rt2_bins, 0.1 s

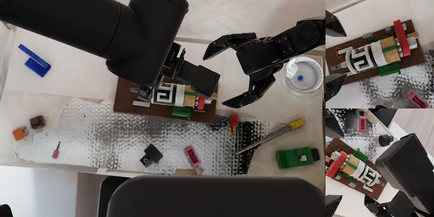R 356 -51 160, -19 58 -79, 88 46 14, 100. L 356 77 110, 5 3 -100, -94 33 -4, 70. Camera 135 36 855, 21 2 -98, 9 -100 0

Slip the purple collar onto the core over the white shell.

0 128 128 128 128 128 128 18 131 133 127 131 125 113 90
